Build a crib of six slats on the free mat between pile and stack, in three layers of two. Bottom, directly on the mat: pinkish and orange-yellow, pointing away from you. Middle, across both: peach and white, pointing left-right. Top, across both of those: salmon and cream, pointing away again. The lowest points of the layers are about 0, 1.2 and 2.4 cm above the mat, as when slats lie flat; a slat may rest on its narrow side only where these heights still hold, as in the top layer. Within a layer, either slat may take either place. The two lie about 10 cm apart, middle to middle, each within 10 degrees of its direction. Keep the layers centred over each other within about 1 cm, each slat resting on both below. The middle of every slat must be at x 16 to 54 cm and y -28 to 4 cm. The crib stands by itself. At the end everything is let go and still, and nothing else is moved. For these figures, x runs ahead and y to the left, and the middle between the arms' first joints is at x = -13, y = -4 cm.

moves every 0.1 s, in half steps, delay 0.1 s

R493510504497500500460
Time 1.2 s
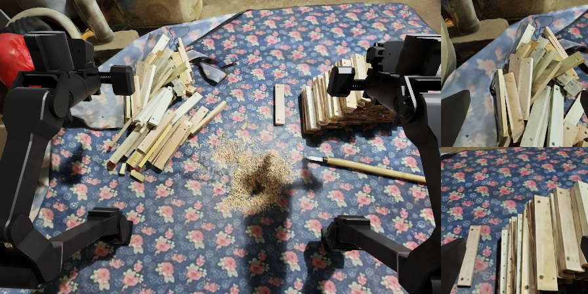C568 R580624351502563578600500497087 L427625353504563578600502494086

R486522509494500500460
R473548521486500500474
R461568532477502500500
R448590539472502500509
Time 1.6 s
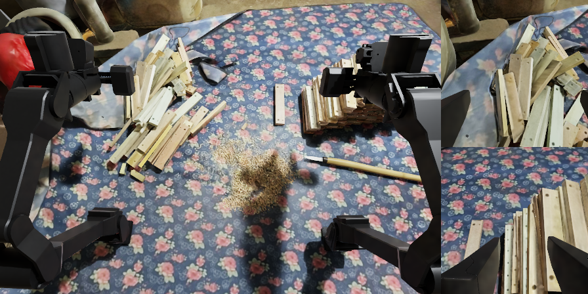C568 R577631354502568573600500497041 L427625353504563578600502494086

R441602543469504500500
R437610547467504502500
R437606547467502502500
R437606547467502502500
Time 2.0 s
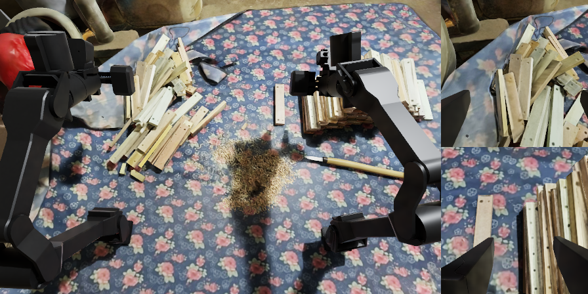C568 R565652363504582557600499495044 L427625353504563578600502494086

R437606547467502502500
R444594543470504502500
R451580536475502500500
R466552526483502500500
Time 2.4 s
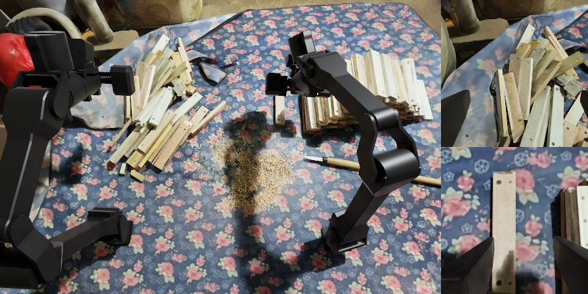C568 R554673371504593537600498493044 L427625353504563578600502494086

R479534516489500500500
R490512507
R494504503
hold
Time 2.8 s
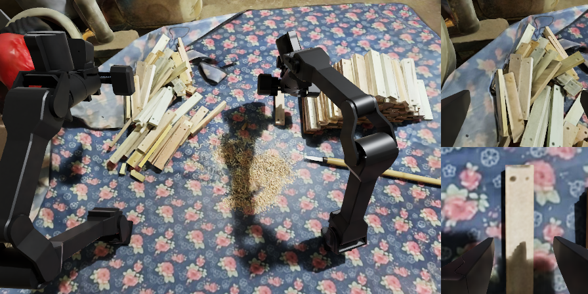C568 R550679374504595530600498493044 L427625353504563578600502494086

hold
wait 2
R500510497
R500518494
R497538492
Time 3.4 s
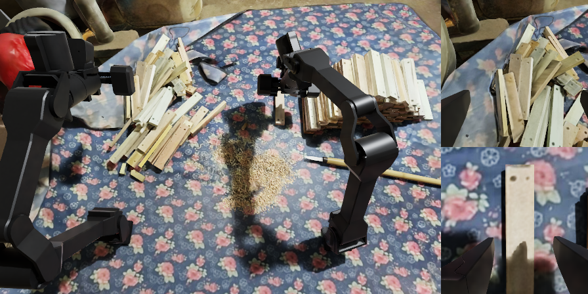C568 R550680374504595530600498493044 L427625353504563578600502494086

R497548492500502500500
R499550496
R500548500
R500536503
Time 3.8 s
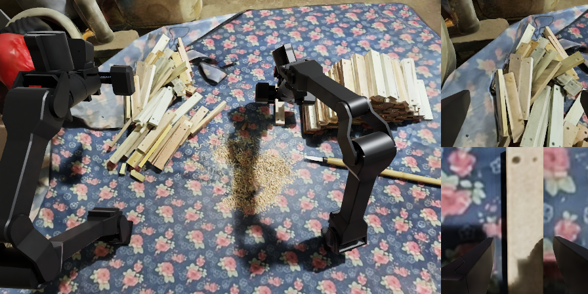C568 R549689372504595530600498493044 L427625353504563578600502494086

R501526504
R500514503500500500460
R500504500500500500460
R500502500500500500469
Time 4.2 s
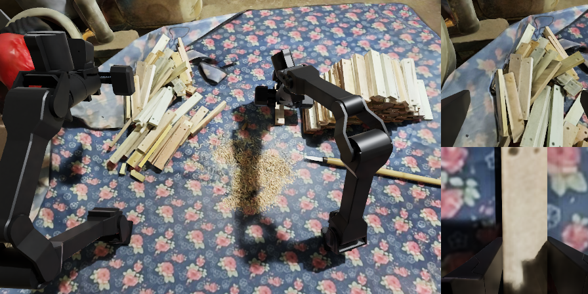C568 R549694373504595530600498492029 L427625353504563578600502494086

R500500500500500500474
R499484499500500500474
R494468497500500500474
R487460493
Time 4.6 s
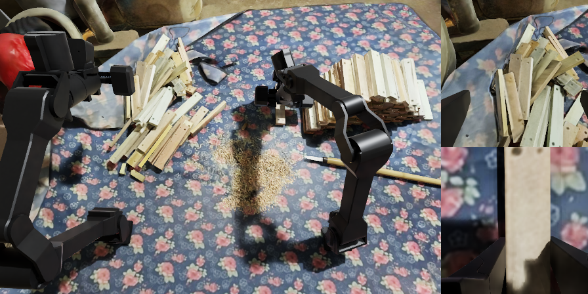C568 R549692373504595530600498493027 L427625353504563578600502494086

R483462489
R489478492
R496492499
hold
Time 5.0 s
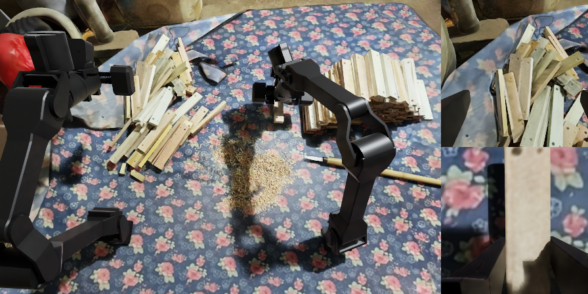C568 R546686371504595530600498493027 L427625353504563578600502494086

hold
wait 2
R490504493
R477504486
R447506468499496501490
